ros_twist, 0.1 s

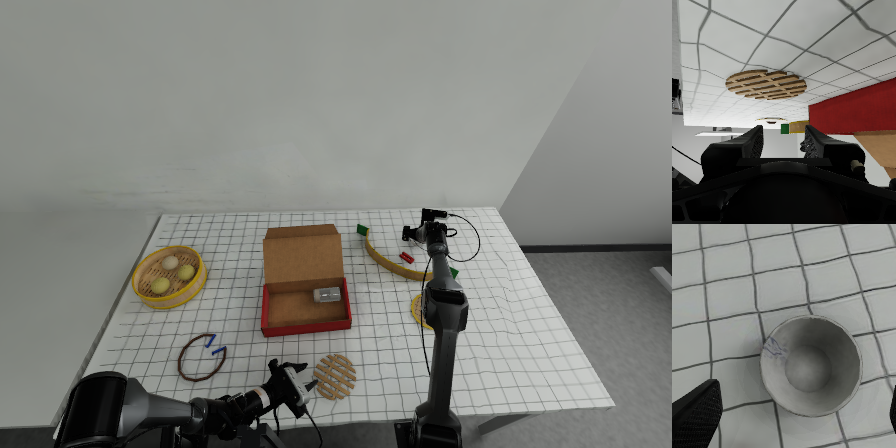R 619 -422 72, 59 -11 -80, -19 -98 -1, 89. L 146 -14 81, 48 -72 -50, 83 55 1, 43. Camera -94 -61 910, 68 -4 -73, -4 -100 2

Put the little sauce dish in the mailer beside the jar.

right_twist: {linear: {x: 0.054, y: -0.016, z: -0.077}, angular: {x: 0.00, y: 0.00, z: 0.00}}
right_gripper: {position: 0.090}
left_twist: {linear: {x: 0.000, y: 0.000, z: 0.000}, angular: {x: 0.00, y: 0.00, z: 0.00}}
left_gripper: {position: 0.044}
